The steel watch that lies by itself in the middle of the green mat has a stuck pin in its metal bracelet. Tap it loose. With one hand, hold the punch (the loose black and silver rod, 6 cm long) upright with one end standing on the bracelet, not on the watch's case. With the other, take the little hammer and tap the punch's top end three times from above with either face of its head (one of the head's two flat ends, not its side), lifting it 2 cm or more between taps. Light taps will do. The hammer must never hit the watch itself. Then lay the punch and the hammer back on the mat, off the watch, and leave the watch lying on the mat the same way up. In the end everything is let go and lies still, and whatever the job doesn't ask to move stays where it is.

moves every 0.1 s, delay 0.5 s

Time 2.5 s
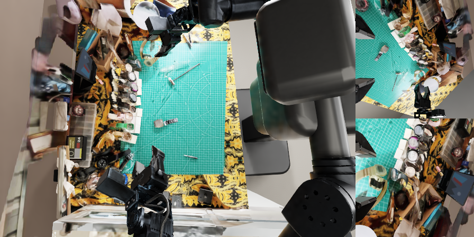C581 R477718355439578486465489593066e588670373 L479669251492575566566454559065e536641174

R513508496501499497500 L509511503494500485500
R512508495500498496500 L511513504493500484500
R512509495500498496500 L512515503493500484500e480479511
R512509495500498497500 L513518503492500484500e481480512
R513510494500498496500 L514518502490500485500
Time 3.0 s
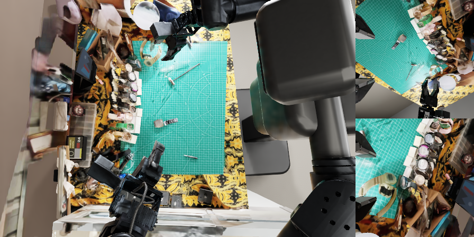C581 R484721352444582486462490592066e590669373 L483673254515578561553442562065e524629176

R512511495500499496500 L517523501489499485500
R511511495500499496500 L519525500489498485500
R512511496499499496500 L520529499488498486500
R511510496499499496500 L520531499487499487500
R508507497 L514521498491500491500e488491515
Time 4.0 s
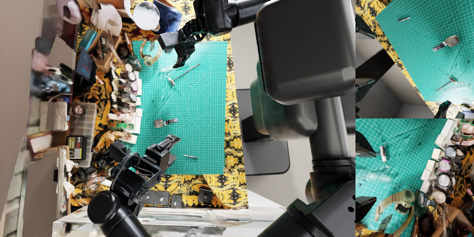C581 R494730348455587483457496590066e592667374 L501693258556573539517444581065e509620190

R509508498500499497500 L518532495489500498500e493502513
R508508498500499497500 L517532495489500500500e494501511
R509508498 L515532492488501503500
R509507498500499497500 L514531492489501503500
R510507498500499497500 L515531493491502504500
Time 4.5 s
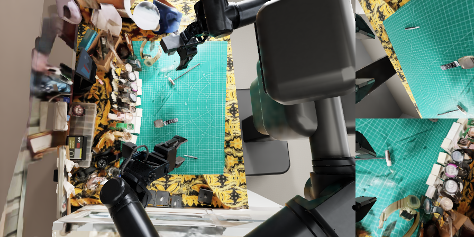C581 R497733346458589481456498590066e593667374 L507707256559577526512460591065e505619195

R508506498500499498500 L512530492491502506500
R508506498500500498500 L511525494493502505500
R507505499 L509517496495502503500
R506504499501500498500 L506514497496501504500e505510496
R505504499 L505513497497501505500e506510494
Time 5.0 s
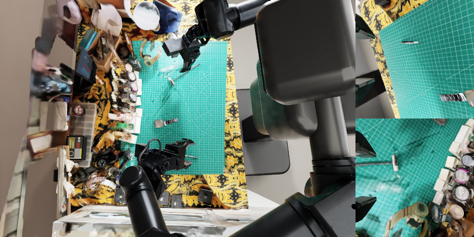C581 R501736345462591481454500589066e593667374 L513724252554583510514479597065e505622198

R503502499 L506511498498501503500
R502502500 L504509498498501502500
R503502500 L502508499498501502500
R503502500500500499500 L503507499498501502500
R503502500 L503507498498501502500
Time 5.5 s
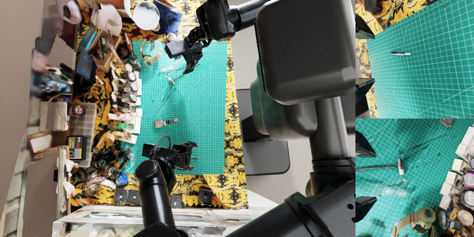C581 R504738344465592481454501589066e594666374 L516734250546589500518490598065e506626198

R503502499 L504507497498501502500
R503502499500500499500 L504506498
R502502500 L503503499
Le503504497
Le503503497
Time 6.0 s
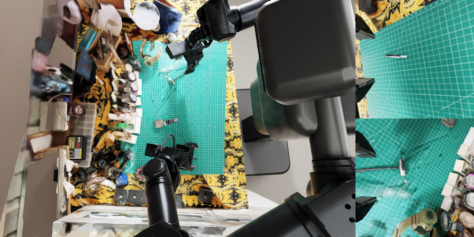C581 R505738344465592481454501589066e595666374 L517737249542591497519494598065e507628198

hold
hold
hold
Le493490507
Le486480516
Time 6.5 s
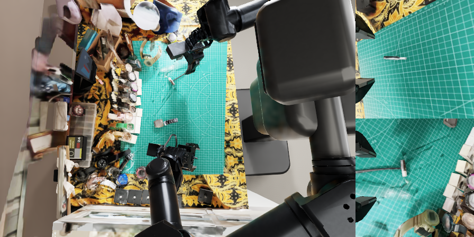C581 R505739344466592481454501589066e595666374 L518739248541591495520496598065e507629198

L498499498e482475522
L498499497
L498499496
hold
hold
hold
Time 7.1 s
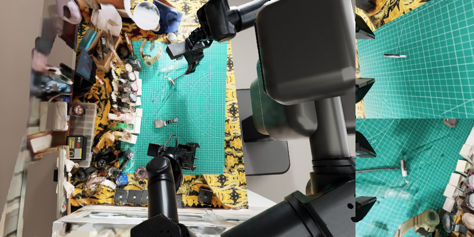C581 R505739344466592481454501589066e595666374 L518739249542591497519494598065e504625201

R505508497503496495485 L497507502499501507485
R510516494507492491485 L494515503499502513485
R505517495507491492476 L499517503500502510476
R502517496505493494483 L501518501500502507483
R500514499503496498478 L501515500500501503478
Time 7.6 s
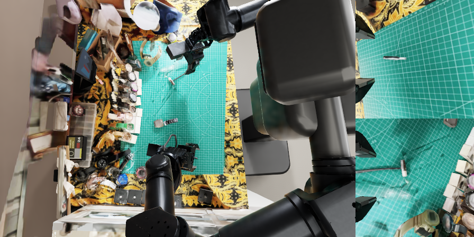C581 R505739344466592481454501589066e593667375 L517739248541591496520496598065e502623204

R499511500501499500485 L503511501500500500485
R499508502500500500485 L501508500500500500486
R499505501500500500492 L502507500500500500492
R499502501500500500478 L501504499500500500483
R499501500500500500481 L501502499500500500486
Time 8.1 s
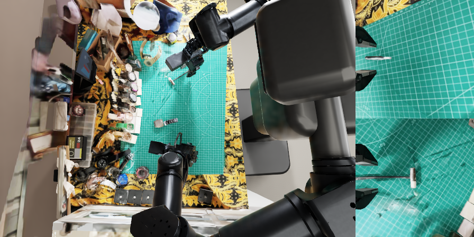C581 R509748342480597486444500583033e585669377 L515747249525597494523500597033e503625204

R500500500500500500491 L500501499500500500493
hold
hold
hold
R500494498500498503498 L499495501499501503500
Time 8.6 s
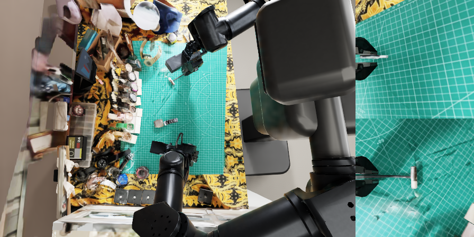C581 R509750342480597487444500583002e584669377 L515749250525597494523500597005e503627205

R501488496501497505498 L498489503498502505500
R503483494502493509498 L495481507497504510500
R504479491502490513498 L491478511497506515500
R507488495501493507498 L497485509499504509500
R508498499 L501494504
hold
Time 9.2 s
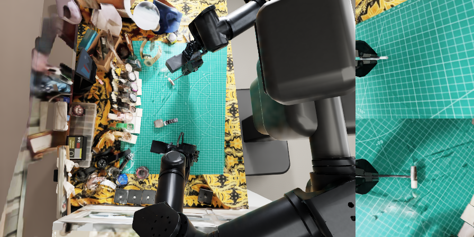C581 R509748341477596487443498582002e586668378 L515748250521597492525502597005e503626204

hold
hold
hold
hold
hold
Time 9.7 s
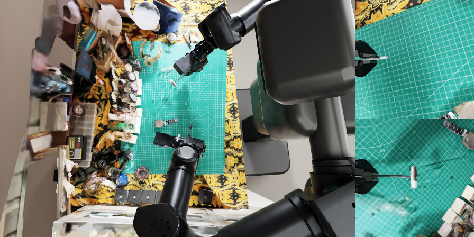C581 R510743339468594486436490576002e591664382 L513742253508599489529508595005e503623203

R496497497502498504498 L498494503501500503500
R493494494503495508498 L496488505502500507500
R492491488503492512498 L492485511504501511500
R490489487504490514498 L488484517505502513500
R491489483504489514498 L487487520505502513500
R489489482503489515498 L486490522504503513500
R489489481503489514498 L487493523503503514500
R489490482504489514498 L488495524503503514500
R486489479504489515498 L491498523503503513500
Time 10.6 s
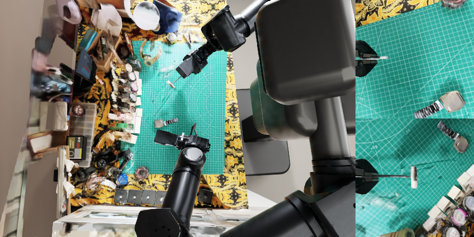C581 R505739335454588486432475569002e591662384 L508737257492599494529508595005e503622201

R486490480504489515498 L492500521503503513500
R485489479503489515498 L493503519503502513500
R485490480503489515498 L494504517502501513500
R485490480503489515498 L496506516502500513500e507528511
R486491480503489514498 L496507516502500514500e510531509
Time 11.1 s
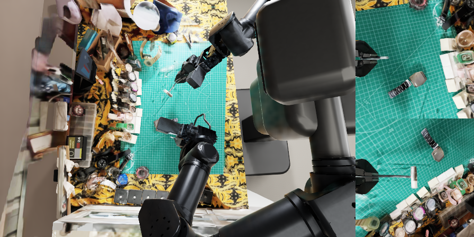C581 R498732326434573481430451552002e589660388 L499732268464593501530510595004e503625205

R486492481503489515498 L498508515503499513500
R487492482503489515498 L500508515504499512500
R488494484503489515498 L501509511503499512500
R488494485503488516498 L502510510503499513500e520533506
R489496488503489515498 L503510509503498512500e524535502
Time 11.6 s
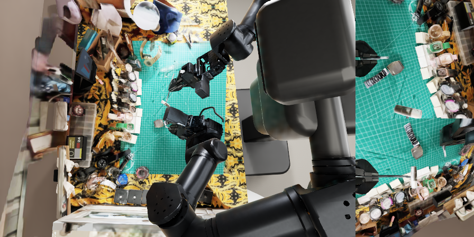C581 R491726315422555469437431536002e583661390 L493732277440580506528514595004e505635212

R490497489503489515498 L504512506503496511500
R491498491503489515498 L504510507504497511500
R492499493503489515498 L506510508504498511500e529530505
R493500495503488515498 L507511505504497511500e534531501
R495501497502488515498 L507513500505495510500
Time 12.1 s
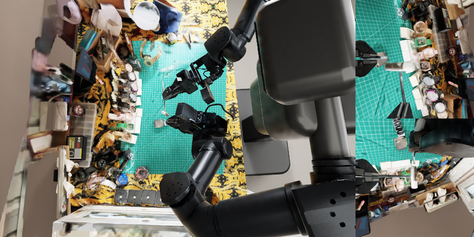C581 R486722306418534454453414521002e576662391 L491734284422561510523513596004e512650217

R495501501502494509498 L506509500503497505500
R496502502502495507498 L506508502502498504500
R499501500501492510498 L504505504503498507500e528518502
R498503502502493510498 L506507503503499506500e531519499
R497503503502493510498 L507510497503497505500
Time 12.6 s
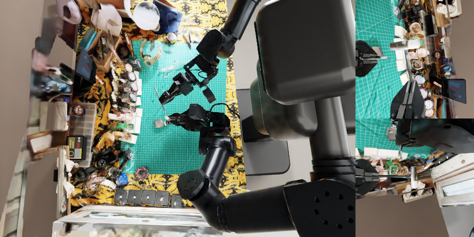C581 R484721302423513438476403510002e568663391 L492737287409541510515508599004e525663219

R499502502501492510498 L506508498503497506500
R498503503501494508498 L507507502503498505500
R498502502500497504498 L505505502e519509503
R498500500 L502503501e513505497
R498499499 L501503497
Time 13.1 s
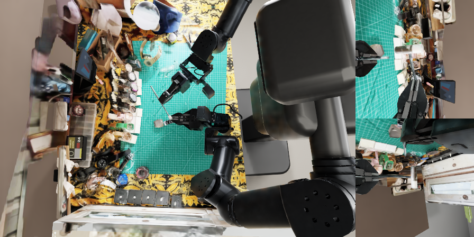C581 R484722302430503429490401505002e564663391 L493739287405530510511504599004e536671221

R499499498
L502501501
L502501501
hold
hold
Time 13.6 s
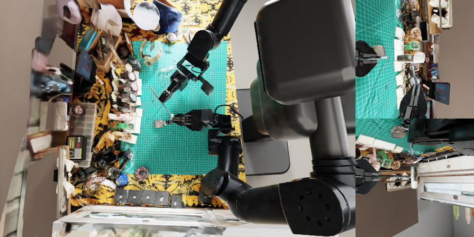C581 R484723303434499425497400504002e561663391 L494741287404525508509502600004e543675223

hold
hold
hold
hold
R499503500 L500503500
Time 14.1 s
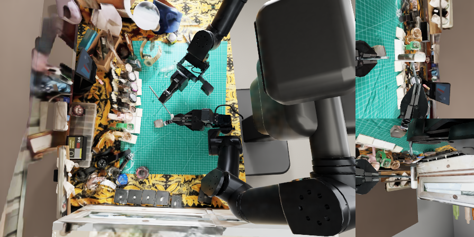C581 R484723303434499425497400505002e561663390 L495741288404525509509502600004e543675223

R498505500 L500506499
R498505500 L500507498
R499503499 L500507500e517506499
L500507500e520507499
L501509494499497499500
L500505497
L500504498
L500503497
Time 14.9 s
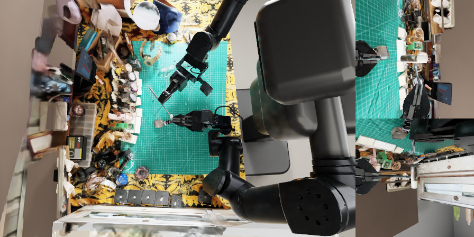C581 R483724303434499425497400504002e560664389 L494743289404524511512502599004e545676224

L501503497
L501503498
L501503497
L501503497
L501503497
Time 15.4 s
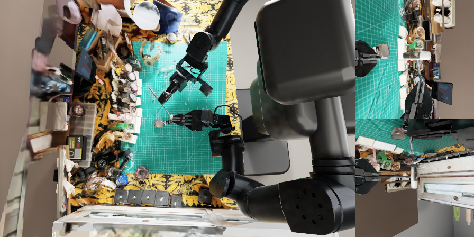C581 R483724303434499425497400505002e560665389 L495744288403525509510502600004e549677224

L501503497
L501503498
L501503498
L501503498
L501503498
R499507502 L501503498
R497514503 L501503498
R498521502 L501502498
R498525500 L501502498
R499513499 L500502498
R499499499 L500502498
R501480501 L500502498
R501465502 L500502498
R501485503 L500502498
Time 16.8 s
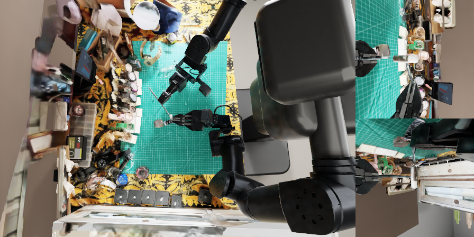C581 R483732304434498425497400505003e559666387 L495745288404525509509502600004e549677224

R502513503 L500502498
R502527501 L500502498
R500527499 L500502498
R499512499 L500502498
R499499499 L500502498
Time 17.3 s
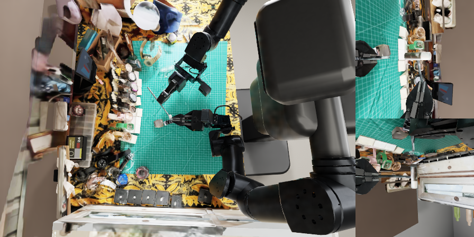C581 R482724303434498425498400505003e559665388 L495745288404525509509502600004e549677224

R500481501 L500502498
R501465502 L501502498
R501484503 L501502498
R502513503 L500502498
R502527501 L500502498
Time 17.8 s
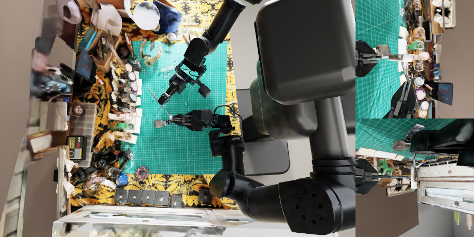C581 R482732303434498425497400505003e558667385 L495745288404525509509502600004e549677224

R500526499 L501502498
R499516499 L500502498
R499503500 L500502498
R501497502 L501502499
R501480502 L501502499
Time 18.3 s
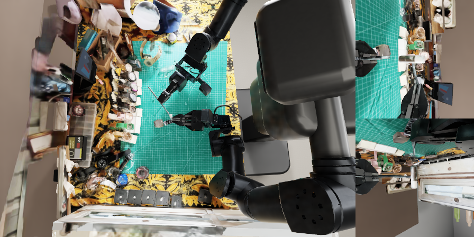C581 R483729304434498425497400505003e559666387 L495745288404525509509502600004e549677224

R501465502 L500502499
R501475502 L500502499
R502493502 L501502498
R502501502 L501502498
L501502498
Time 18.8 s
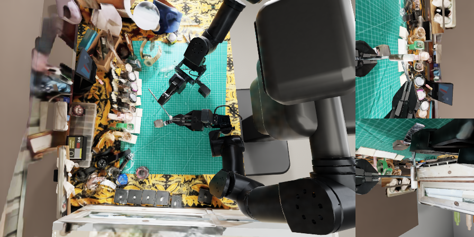C581 R482729303434499425497400504003e558667385 L495745288404525509509502600004e549677224

L501502498
L501502498
L501502498
L501502498
L501502498
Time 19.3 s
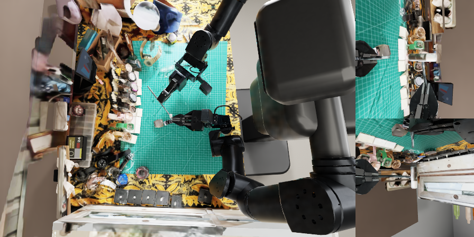C581 R482723303434498425497400505002e560663391 L495745288404525509509502600004e549677224

L501502498
L501502498
L501502498
L501502498
R500493500 L501497499
R500486500 L501492499
R495490503503499497498 L497490509502501497500
R491497507505499493498 L492490521504502495500e500499494
R486498512506499490498 L490487531506502491500e499499497
R484497513507499488498 L491488531507500488500
R488495509505499493498 L493487525505501493500
R490495510505499492498 L493486525504501492500
R490499513508499487498 L494487530505501486500
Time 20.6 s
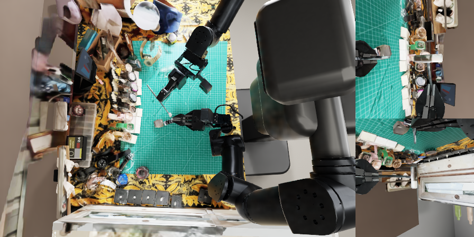C581 R481720305434506425491400500002e560660394 L494743291405530511512502599004e547676222

R487495516509499487498 L494481532506501485500
R489495516508500487498 L496481528505500484500e490496501
R493496516508500487498 L499483522504500484500e492497500
R496497516509500486498 L501484517503500483500
R498497517509501486498 L503487511501500483500
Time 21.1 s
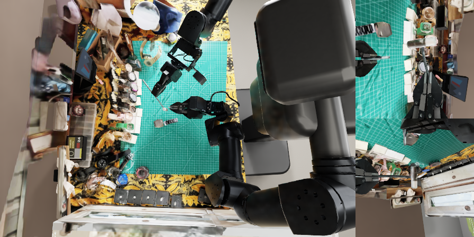C581 R476721311439530426468406488002e557653401 L493741303415551513511493599004e544675221

R500497517508502487498 L502486507501500484500
R505499516509502487498 L505488503500500484500
R508500516509502487498 L505490499499500484500
R511500516509502487498 L506492496499501484500
R513502517510502486498 L507492494499501484500
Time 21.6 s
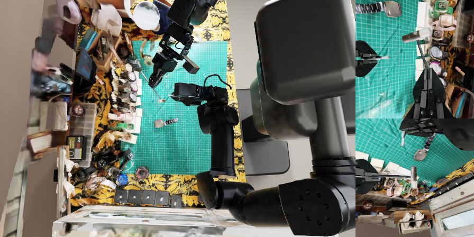C581 R475722320451557434443422475002e554645407 L497736313437577515507486599004e539673221

R517503516510503487498 L508494491498500484500
R519505515510503488498 L509496489498500485500
R526509515510502487498 L511499487497501484500
R529512515510502486498 L512501485497501484500e485489493
R519508508505501492498 L502500491499500492500e485489495
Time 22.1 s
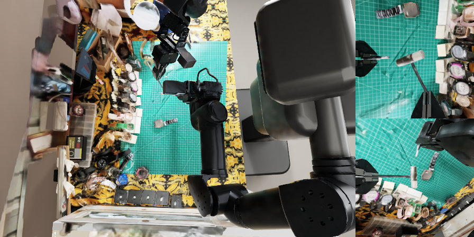C581 R481724329468579448423447466002e553639410 L504735311468594513505488599004e534670220

R517511505505501493498 L500503489498500494500
R525517510508501490498 L509506487497501488500
R522514505506500492498 L506506487497500490500
R518519504505499492498 L503508488497499492500e487490499
R517524504505498491498 L506511489497499490500e485489500
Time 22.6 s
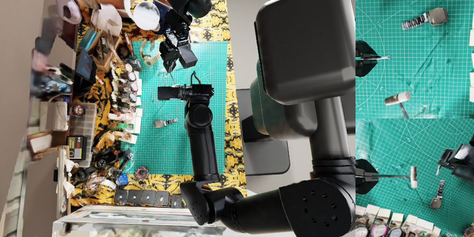C581 R492728337484592463412470463002e553637411 L511735305495599509503491600004e530667217

R514523504505498492498 L502512487496500493500
R507515502503499496498 L500508493498500496500
R503513500501499497498 L501508498499499496500
R501514500501498497498 L500509500498499497500e490494507
R500513500501498497498 L499509500498499498500e489493508
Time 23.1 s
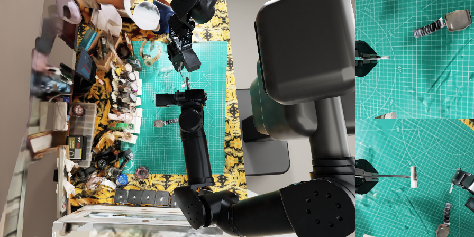C581 R503737341501597475409490460002e553641409 L518740298517598504502495600004e526664216

R500510500 L497507499498500499500
R498506500500499499498 L497505499
R498506499 L498504502
R498507499 L498504502
R499508499 L498504502e493495504
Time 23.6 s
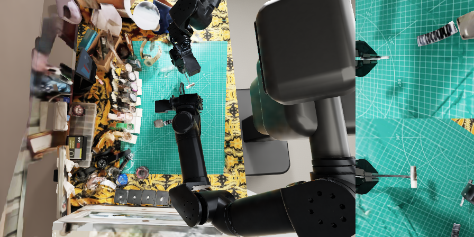C581 R506745342509597478410499457002e553646406 L520745296525597501500499600004e523662217

R498506499 L498503502e492494504
R498504499 L495502501
R498503499 L496502502
R498502499 L497501502
R498501499 L498500502
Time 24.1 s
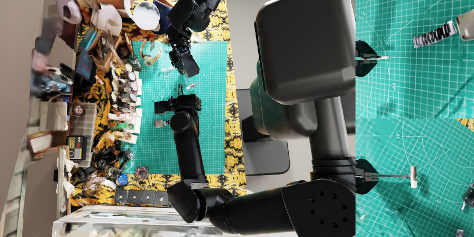C581 R506748342511597478410500457002e552648404 L520748295527596501499500600004e522661219

R498501500 L498499502
L498499502
L498499502
L498500502
L498500502
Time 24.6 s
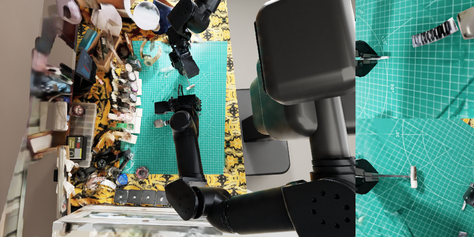C581 R506749342511597478410500457002e552649404 L519749295526596500500500600004e521660220

L498499502
L498499501
L498500501
L498500501
L498499501
L498499501
R500500500500500500524 L498500501500500500522
R500500500500500500524 L498500501500500501522
R500500500500500500518 L498499502500500501515
R500500500500500500505 L499499502
L499499502
L499499502
